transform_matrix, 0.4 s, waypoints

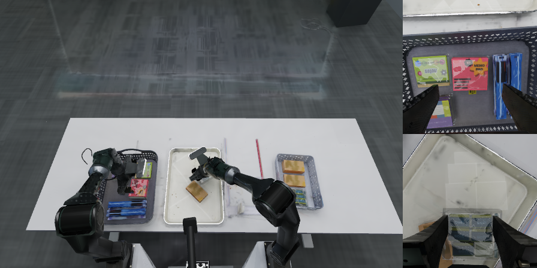R 334 -20 71, 36 20 -91, 53 -85 2, 64. L 271 275 115, -1 -15 -99, -100 4 1, 89. Camera -84 -18 1031, 54 0 -84, -1 -100 -1
right matrix: 0.768 0.527 0.363 0.334 0.487 -0.850 0.203 -0.020 0.415 0.020 -0.909 0.071; gripper: 0.064
left matrix: -0.034 -0.999 -0.012 0.271 -0.987 0.036 -0.155 0.275 0.155 0.007 -0.988 0.115; gripper: 0.089

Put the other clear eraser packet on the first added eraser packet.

right matrix: 0.870 0.298 0.393 0.296 0.280 -0.954 0.103 -0.183 0.406 0.020 -0.914 0.111; gripper: 0.057
